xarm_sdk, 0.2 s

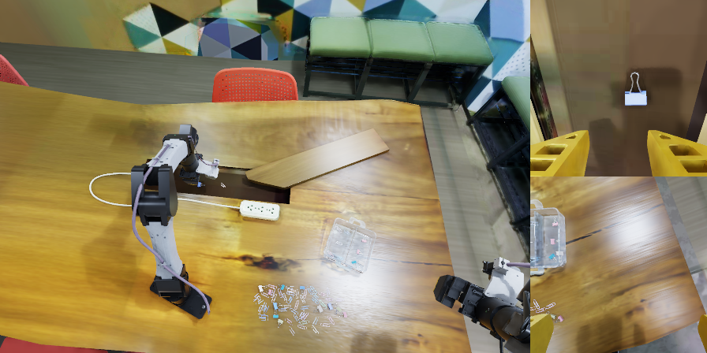R 276 -354 311, 46 1 -89, 0 -100 -1, 94. L 384 502 40, 10 5 -99, -93 -34 -11, 37. Camera -1 6 968, 46 23 -86, 45 -89 0
right.set_servo_cartesian([275.5, -353.7, 310.9, -179.2, -27.2, -0.5])
right.set_gripper_position(849)
left.set_servo_cartesian([384.5, 502.4, 40.1, -173.7, 0.9, -69.7])
left.set_gripper_position(338)

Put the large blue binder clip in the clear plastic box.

right.set_servo_cartesian([275.7, -353.5, 311.2, -179.1, -27.3, -0.5])
right.set_gripper_position(850)
left.set_servo_cartesian([383.9, 502.3, 31.3, -174.7, 1.1, -68.1])
left.set_gripper_position(350)
